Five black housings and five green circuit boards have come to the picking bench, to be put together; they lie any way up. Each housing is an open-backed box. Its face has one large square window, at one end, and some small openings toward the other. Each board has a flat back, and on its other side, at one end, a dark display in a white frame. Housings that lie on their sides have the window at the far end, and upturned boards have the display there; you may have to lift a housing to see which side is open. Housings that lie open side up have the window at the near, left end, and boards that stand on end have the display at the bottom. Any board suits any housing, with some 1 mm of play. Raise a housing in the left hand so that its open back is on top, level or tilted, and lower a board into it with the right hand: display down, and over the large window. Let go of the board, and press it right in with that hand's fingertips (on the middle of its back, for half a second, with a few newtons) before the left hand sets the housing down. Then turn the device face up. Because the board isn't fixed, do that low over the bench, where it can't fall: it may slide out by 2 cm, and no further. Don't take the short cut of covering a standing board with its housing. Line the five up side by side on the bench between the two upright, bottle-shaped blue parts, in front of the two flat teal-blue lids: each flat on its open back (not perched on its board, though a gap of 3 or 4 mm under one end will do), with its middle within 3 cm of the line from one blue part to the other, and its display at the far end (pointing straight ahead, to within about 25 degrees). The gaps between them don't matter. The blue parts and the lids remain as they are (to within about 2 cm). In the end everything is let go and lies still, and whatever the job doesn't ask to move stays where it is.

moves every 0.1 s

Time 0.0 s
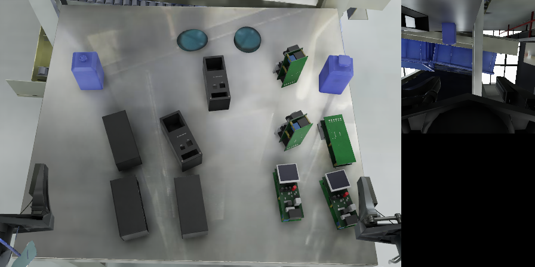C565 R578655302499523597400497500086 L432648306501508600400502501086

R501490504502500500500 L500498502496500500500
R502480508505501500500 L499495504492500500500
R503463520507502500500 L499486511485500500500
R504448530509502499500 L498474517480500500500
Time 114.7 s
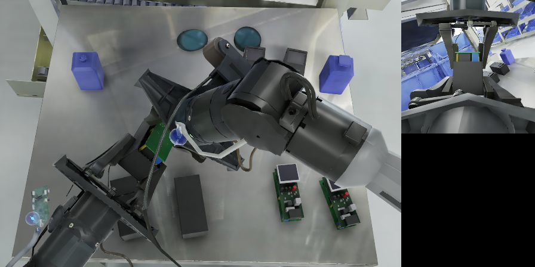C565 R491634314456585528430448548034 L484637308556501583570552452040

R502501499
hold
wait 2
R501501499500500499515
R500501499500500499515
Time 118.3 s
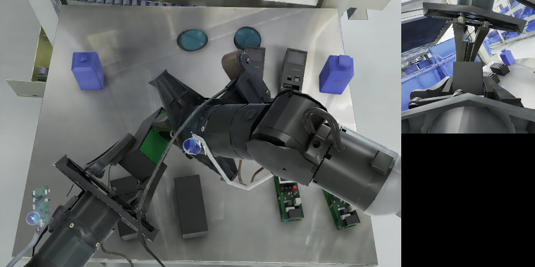C565 R490632314445574538446433551000 L484637308556500583570553452040

R494506501
R494506501
R494506501
R494506501
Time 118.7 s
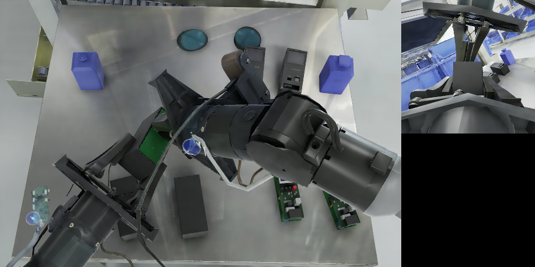C565 R490632315444574539446433551000 L484637308556500583570553452040

R495505500
R496505500
R497505500 L501498499
R498504499 L501498499
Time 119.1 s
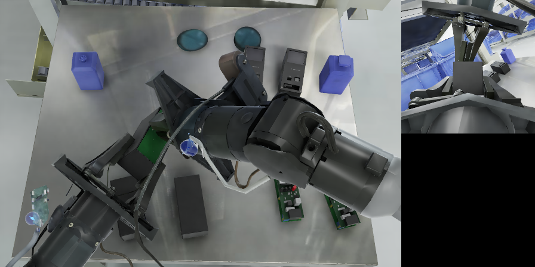C565 R489632315444573539447432550000 L484637308555501583571552453040

R499503499 L502497499
R499503499 L502497499
R499503499 L502497499
R500502499 L502497499
R500502499 L502497499
R499502499 L502497499
R499502499 L502497499
R504499498498500498500 L502497499
R509495497498500498500 L502497499
R521487501501499496514 L505502502498500503490
R531479506503499494510 L508506506496499506490
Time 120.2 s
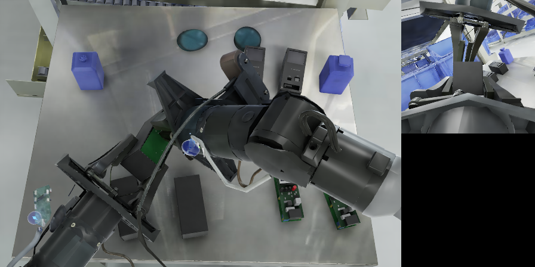C565 R491632315446574539445433550007 L486637308557502582569552451040

R543477522511499490524 L514513515493498513490
R551478537517499486516 L517522523489496519490
R559478551523499481527 L520531530485498523490
R565479557526499477519 L521536532482499525490
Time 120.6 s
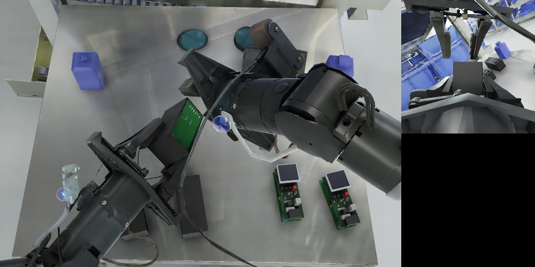C565 R505629326457576548433437539040 L494638314555516582561559447040

R570479556525500474520 L521536535481502523490
R573478553524500473512 L522534536480505522490
R576477547521500472506 L523529538481510519490
R577476542519501471500 L523525538482514516490
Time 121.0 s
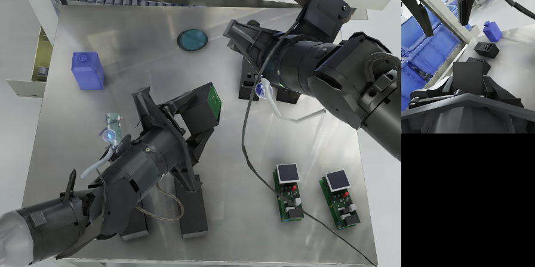C565 R525628342477574563416452525056 L504644328554540574542564435040

R570477533516501474500 L521519539485518512490
R563477525513502478500 L520514538488521509490
R543480514509502486500 L515512539493522509490
R527482506506502492500 L512510538499524509490
